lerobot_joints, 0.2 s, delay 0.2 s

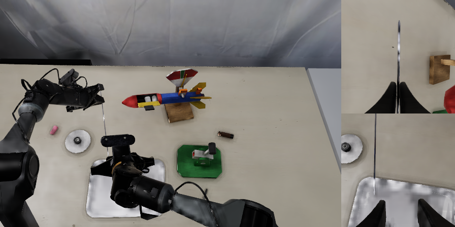R joints 69 109 -90 -28 56 72, 248 101 190, 54 18 -82, 19 -98 -9, 32. L joints 4 119 -88 -47 52 12, 480 201 139, 37 -54 -76, 15 -77 62, 2. Camera -4 -3 926, 48 -5 -88, -2 -100 4
{"right_j1.pos": 68.9, "right_j2.pos": 109.3, "right_j3.pos": -90.4, "right_j4.pos": -27.9, "right_j5.pos": 56.4, "right_j6.pos": 71.6, "right_grip.pos": 33, "left_j1.pos": 3.9, "left_j2.pos": 118.5, "left_j3.pos": -88.0, "left_j4.pos": -46.8, "left_j5.pos": 52.2, "left_j6.pos": 11.7, "left_grip.pos": 2}

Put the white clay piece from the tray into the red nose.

{"right_j1.pos": 75.1, "right_j2.pos": 113.9, "right_j3.pos": -85.1, "right_j4.pos": -34.2, "right_j5.pos": 52.8, "right_j6.pos": 83.7, "right_grip.pos": 33, "left_j1.pos": 3.9, "left_j2.pos": 118.5, "left_j3.pos": -88.0, "left_j4.pos": -46.8, "left_j5.pos": 52.2, "left_j6.pos": 11.7, "left_grip.pos": 0}
